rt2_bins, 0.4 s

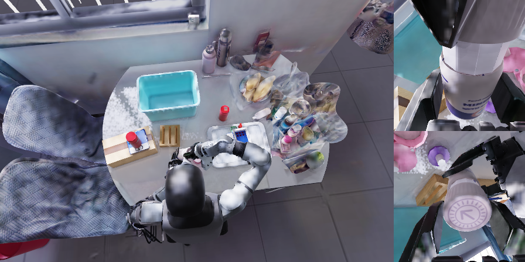R 248 3 152, 19 56 -81, -61 71 35, 46. L 267 33 97, 93 -30 -22, -38 -73 -57, 46. Camera -21 -20 1068, 37 -2 -93, -8 -100 -1

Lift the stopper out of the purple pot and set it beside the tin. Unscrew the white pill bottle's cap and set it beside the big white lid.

0 128 119 136 127 128 127 255 129 129 129 128 127 129 255
